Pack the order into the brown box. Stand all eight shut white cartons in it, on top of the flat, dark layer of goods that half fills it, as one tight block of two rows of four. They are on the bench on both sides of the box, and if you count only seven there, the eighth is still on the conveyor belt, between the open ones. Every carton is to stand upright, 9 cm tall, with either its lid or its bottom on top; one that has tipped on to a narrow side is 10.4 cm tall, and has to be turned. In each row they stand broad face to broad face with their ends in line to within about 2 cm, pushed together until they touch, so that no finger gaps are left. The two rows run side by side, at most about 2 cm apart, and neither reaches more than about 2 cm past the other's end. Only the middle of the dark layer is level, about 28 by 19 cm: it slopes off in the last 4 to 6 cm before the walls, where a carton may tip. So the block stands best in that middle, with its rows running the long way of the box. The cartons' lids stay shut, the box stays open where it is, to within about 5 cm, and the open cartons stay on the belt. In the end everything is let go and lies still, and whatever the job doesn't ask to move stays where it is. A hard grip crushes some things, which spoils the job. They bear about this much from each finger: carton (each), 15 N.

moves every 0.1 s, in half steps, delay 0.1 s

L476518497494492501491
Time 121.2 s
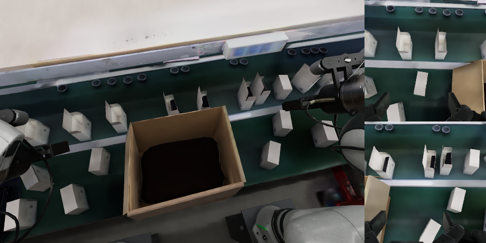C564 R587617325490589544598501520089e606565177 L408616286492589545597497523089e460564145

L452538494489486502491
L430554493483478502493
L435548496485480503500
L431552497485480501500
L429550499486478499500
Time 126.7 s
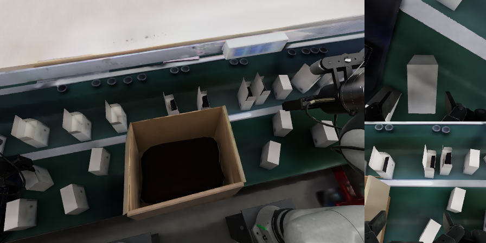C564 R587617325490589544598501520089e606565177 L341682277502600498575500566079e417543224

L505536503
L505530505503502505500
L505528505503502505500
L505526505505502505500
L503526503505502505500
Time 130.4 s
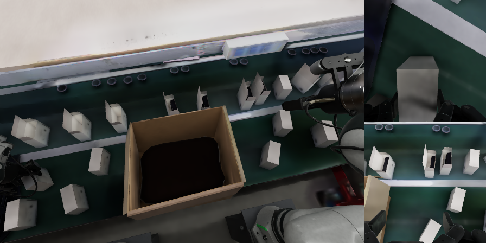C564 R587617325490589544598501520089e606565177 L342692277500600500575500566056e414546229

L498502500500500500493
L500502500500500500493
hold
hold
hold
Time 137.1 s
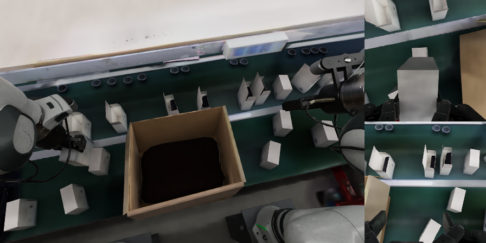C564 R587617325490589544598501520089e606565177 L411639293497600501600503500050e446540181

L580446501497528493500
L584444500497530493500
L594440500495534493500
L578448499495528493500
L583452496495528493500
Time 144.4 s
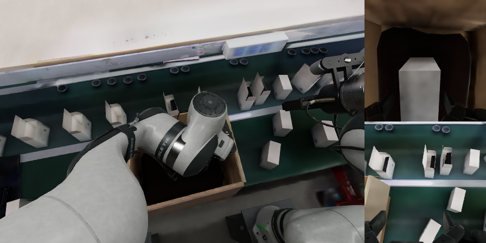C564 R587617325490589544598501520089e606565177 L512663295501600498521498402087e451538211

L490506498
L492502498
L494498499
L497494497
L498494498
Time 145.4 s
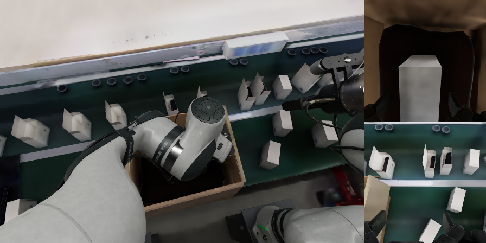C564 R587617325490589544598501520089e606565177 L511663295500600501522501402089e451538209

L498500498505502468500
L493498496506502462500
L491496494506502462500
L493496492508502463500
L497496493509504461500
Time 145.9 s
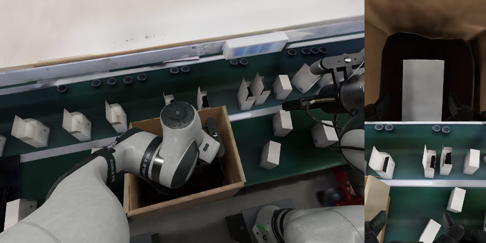C564 R587617325490589544598501520089e606565177 L510664296521598505523500403089e448537204

L499498494509504461500
L499500494509504461500
L499504496508504463500
L501506496508502463500
L501506496510502463500
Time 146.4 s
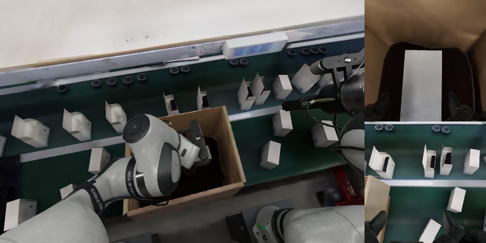C564 R587617325490589544598501520089e606565177 L509664295541591509523500403089e444537201

L502508498511502461500
L502508498511504461500
L504510501511504461500
L508510502509504461500
L512508503506504471500
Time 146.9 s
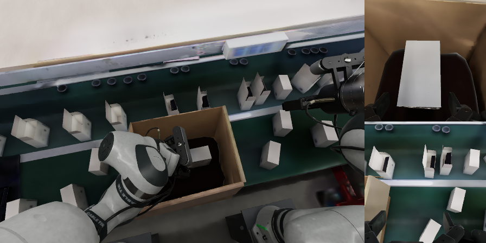C564 R587617325490589544598501520089e606565177 L507667294562577515523501403089e441537203

L513510507506504471500
L517510508505504468500
L516508510504502472500
L512506511504502480500
L511500515503502486500
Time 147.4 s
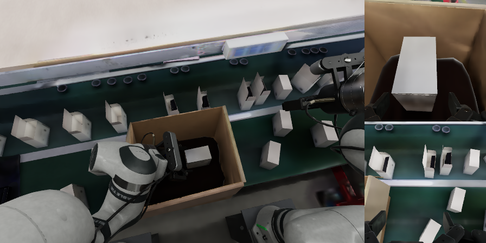C564 R587617325490589544598501520089e606565177 L507669293572568516522500402089e441537206

L513496515502500490500
L513494515502500490500
L513494515502500490500
L509498514501500494500
L507500516
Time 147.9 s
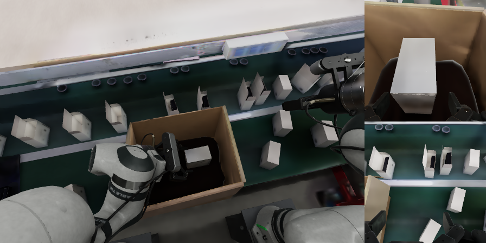C564 R587617325490589544598501520089e606565177 L508669293574565516522500402089e441537208

L505500513
L505500507
hold
hold
hold
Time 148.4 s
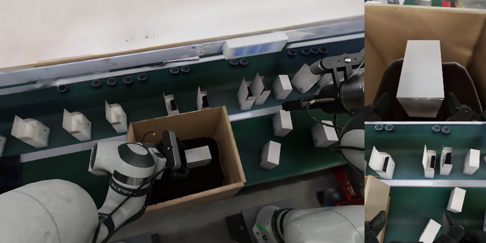C564 R587617325490589544598501520089e606565177 L508669295575565517522500402089e442537210

hold
hold
L501498496500502500481
R500500500500502498500 L502498492500504500481
L502498492500504500463
L501500494500504500472
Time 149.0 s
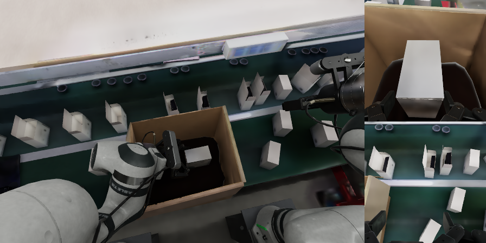C564 R587617325490589544598501520089e606565177 L509669295575564516521500402072e442537210

L499500494500502500481
L499500496500502500490
L499500496
L499500496
L497500495
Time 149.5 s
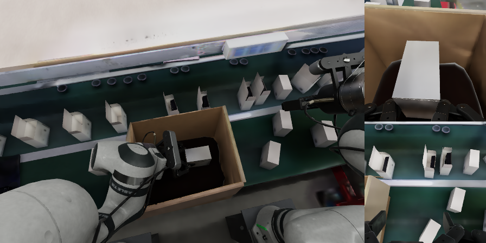C564 R586616325491589544598501520089e606565177 L509668295575564516521500402048e442537210

L497502495
L497502495
L497502495
L497502495
L497486495
L497472495
R507518516500504500491 L497464497498490510500
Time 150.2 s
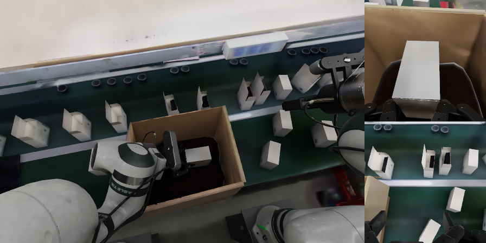C564 R587616325491589544598500519089e605564177 L509668294575564515519500402048e442537208

R512534531500506500491 L498456498494478519500
R518548547498510500493 L497458497492468527500
R522558556496512499500 L497458493493464531500
R526560561496512499500 L498460491491462533500
R527558563496512499500 L493462492491462533500
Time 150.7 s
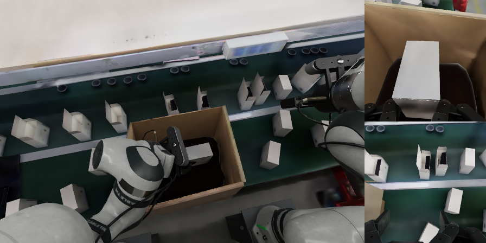C564 R589622330494589545599500514080e603560181 L508664295564574520531499405048e440537201

R531556564496514501500 L491464494489460530500
R533554565496514501500 L491464496490458528500
R535552565496514501500 L486464497490458528500
R539548566496514501500 L484464499490458528500
R540544568496512501500 L482466496488458526500
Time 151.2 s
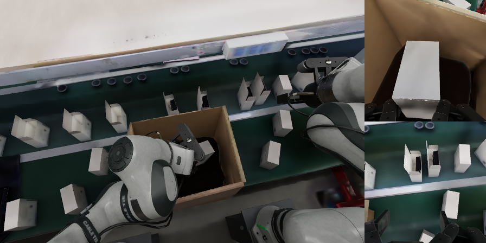C564 R594633339498590544600500505080e599549195 L507659293542588523551498414048e441538191

R542542571498508502500 L485466493484460525500
R544544571498506502500 L489464494483460523500
R546544570 L493462496483460523500
R547548568 L497462495483462521500
R547548566497498497500 L499464496481462520500
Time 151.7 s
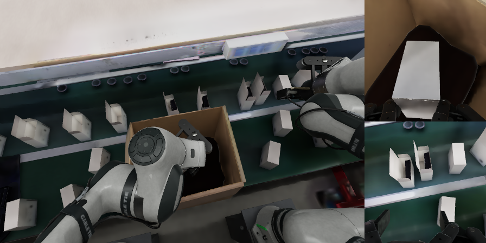C564 R601641349499590543600501499080e598542211 L502657291520596518569499428048e448540182

R545552563497496497500 L501466494479462520500
R544552563496494499500 L503468495480464518500
R542554562496494499500 L505470495478464518500
R540554562 L510474494476464515500
R538556562 L511480494475464513500
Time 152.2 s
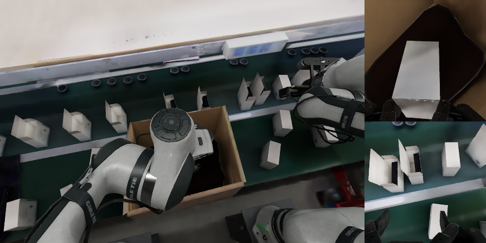C564 R609651357501591541600500499080e599538227 L497654287503600505584501446048e454541181

R538558562 L515484495473466512500
R540558560 L517488496471466510500
R542558558 L519490496471466510500
R544558559 L521492496470466508500
R545558557 L521494496470466506500
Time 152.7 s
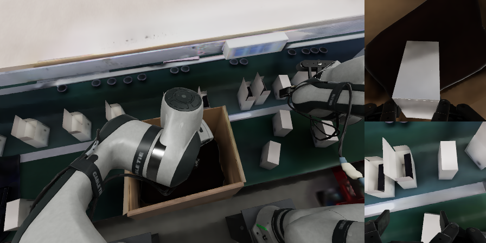C564 R616661364499591541600502499080e599538244 L493653283493599486594502466048e456540189

R547558557 L523496497471466504500
R547560557499496496500 L523496499469466503500
R549560558499496494500 L523498499469466501500
R549560558501496494500 L523498499469466501500
R547560557501496494500 L523500499467466499500
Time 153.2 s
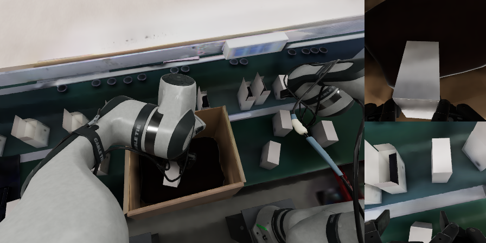C564 R624672371499592540600502499080e594541261 L490654279494593465599502488048e454538202

R545562557501496496500 L523500499468466497500
R535544547 L527498506479476495500
R531540544 L529498506479478493500
R525536542 L534494505481478494500
R522532540 L534494503481478492500
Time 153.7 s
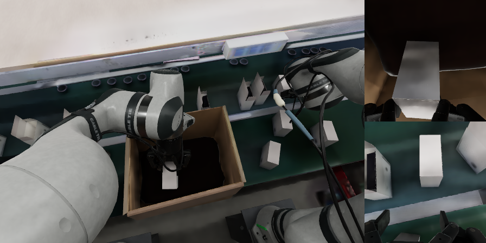C564 R631682377501592540600500498080e592547276 L488656276500585448600503505048e451539214

R515524534502494500500 L535492508488482491500
R514522532502494502500 L535492510488484491500
R510518531502494502500 L537490510490484492500
R508516528503494503500 L537490510490486492500
R508514528503496503500 L537490510492486492500
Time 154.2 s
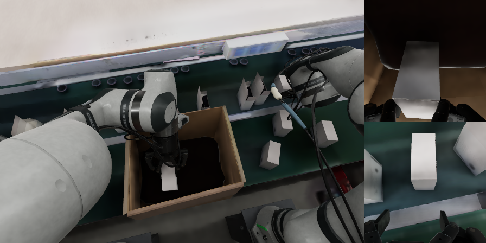C564 R634686379502592539600499499080e592550281 L487657275505581441599503513048e449539219

R507514526503496503500 L537490510492486490500
R507514526 L535490510492486490500
R507514526502494502500 L535490510492486490500
R505510524502494502500 L534490512495490493500
R502504521502494502500 L536488514497492493500
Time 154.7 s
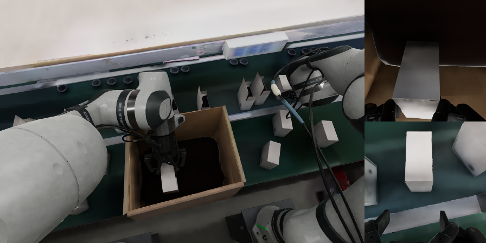C564 R636689381502592539600499498080e593553284 L487657274510577437598503519048e447540222

R498500520503494503500 L536488514499494494500
R496498518503494503500 L535486516501494494500
R494498517503496503500 L535486516501496494500
R497498516503496503500 L530490513501496494500
R497498514 L523494507
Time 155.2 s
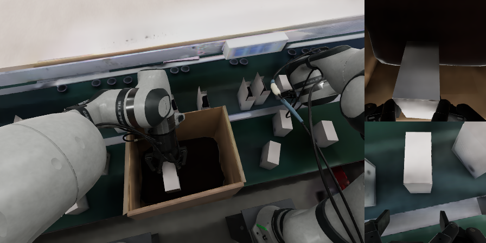C564 R636690382501592540600499499080e593553285 L489656275513577437598501521048e447540223

R498500510 L514498501
R499500504 L506502499
hold
hold
hold
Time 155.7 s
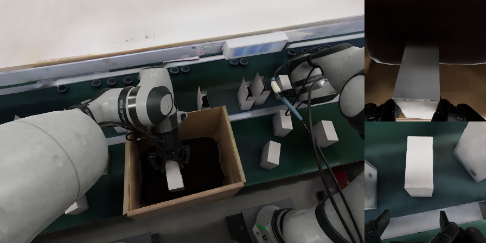C564 R636690384500591541600500501080e593554286 L491655275514576437598500522048e447540223

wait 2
R500504529 L500508502
R502510558 L500516502
R502514584 L500524502
R504518573 L499524504
R505522579 L499530504
R506524583 L499536506
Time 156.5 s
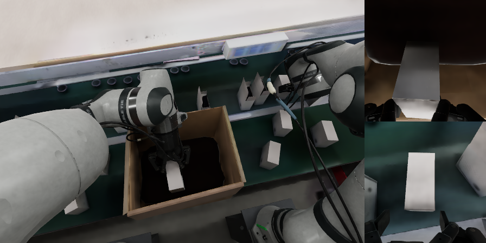C564 R635690394499591542600501502080e592559292 L492657275515575436598499522048e446540225

R506520583 L499536506
R508518575 L495540503
R510518568 L493542503503502503500
R511514552 L489540502505504505500
R512510538 L487538501505504505500
